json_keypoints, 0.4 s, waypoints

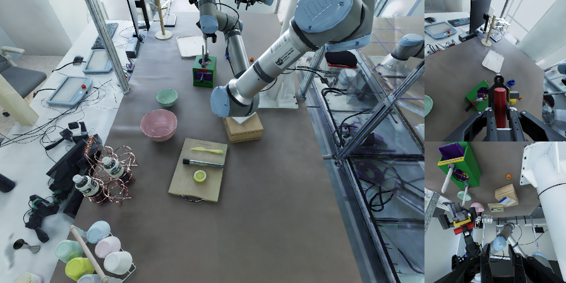R 254 -192 466, 25 91 -34, -96 27 1, 44. L 442 -108 402, 1 -60 -80, -76 -52 38, 27. Camera 397 1114 1000, 1 -59 -81, -100 -2 1
{"right": {"points": [223.4, -300.6, 507.1, 284.9, -200.7, 466.1, 223.1, -183.2, 466.5]}, "left": {"points": [441.1, -35.4, 497.6, 423.7, -119.7, 410.8, 459.8, -95.3, 392.7]}}

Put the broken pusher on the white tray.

{"right": {"points": [280.0, -220.1, 507.9, 341.8, -120.3, 466.8, 279.4, -102.6, 467.2]}, "left": {"points": [394.6, 97.4, 481.4, 372.5, -7.8, 427.3, 378.9, 1.3, 410.7]}}
